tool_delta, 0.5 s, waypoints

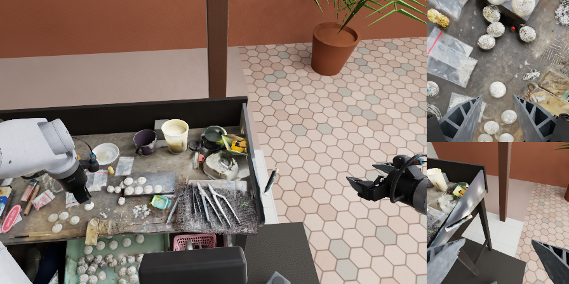R 359 621 416, -36 58 74, 90 2 43, 82. L -381 775 435, 1 100 1, 57 0 -82, 38. Camera 822, -1 77 64, 100 1 0

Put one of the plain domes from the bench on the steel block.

L499501536500499501501
